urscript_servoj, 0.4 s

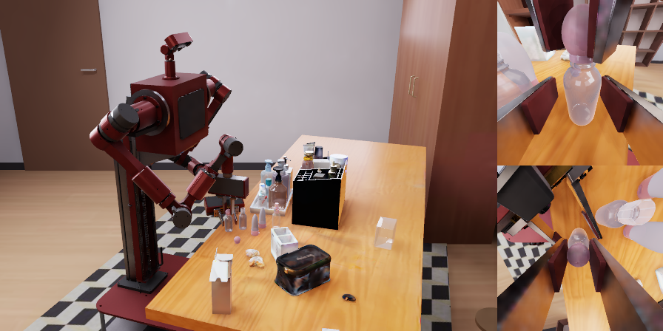R joints 131 -100 -120 -101 19 139 -45, 288 -108 91, 1 1 -100, 100 -1 1, 23. L joints -58 -105 148 -104 11 23 24, 290 -108 42, 54 -80 -26, -83 -56 0, 47. Camera 944 -1679 903, -32 88 -34, 94 34 0
servoj([2.2841, -1.7458, -2.0908, -1.7672, 0.3347, 2.4304, -0.7919]) # right
rq_move(191) # right
servoj([-1.0095, -1.8323, 2.5750, -1.8221, 0.1933, 0.4013, 0.4259]) # left
rq_move(124) # left

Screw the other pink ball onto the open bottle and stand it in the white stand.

servoj([2.3446, -1.7836, -2.0504, -1.7943, 0.3425, 2.5281, -0.7856]) # right
rq_move(255) # right
servoj([-0.9971, -1.8130, 2.5813, -1.8551, 0.1945, 0.4155, 0.4263]) # left
rq_move(127) # left
